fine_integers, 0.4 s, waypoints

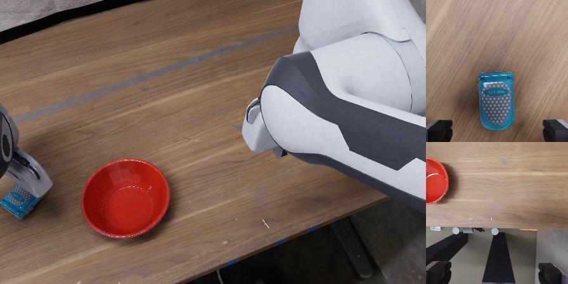R 321 -248 303, -4 2 -100, 0 -100 -2, 77. L 576 181 90, 0 0 -100, 86 51 0, 78. Camera 22 29 883, 50 -22 -84, -40 -92 0
32066,-24801,30280,-31187,22,606,7748,57600,18065,9016,15499,27276,-33,7800

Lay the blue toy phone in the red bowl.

32065,-24802,30279,-31187,23,607,7800,57522,18051,2473,15111,27539,65,7800
